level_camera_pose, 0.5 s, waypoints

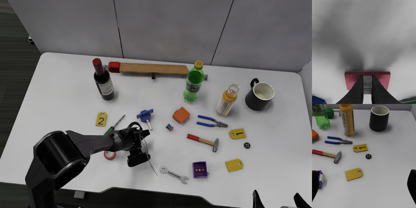R 316 692 81, 7 48 87, 100 -1 -8, 99. L -100 915 319, -12 94 32, -93 0 -36, 9. Camera 938, 0 89 46, 100 0 0
R579673270507548587600499492099 L475729330488594532407500464009

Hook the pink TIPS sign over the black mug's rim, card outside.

R579673270508548587600499492099 L475718330488594532407500464000
